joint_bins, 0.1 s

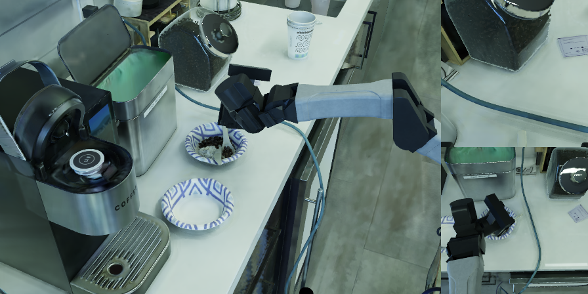R joints 11 149 137 -25 56 47, 649 7 77, 60 -72 -34, -80 -55 -24, 28. Camera 258 899 790, 32 -70 -64, -91 -42 0

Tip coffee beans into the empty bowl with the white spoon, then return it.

126 132 131 133 127 126 98
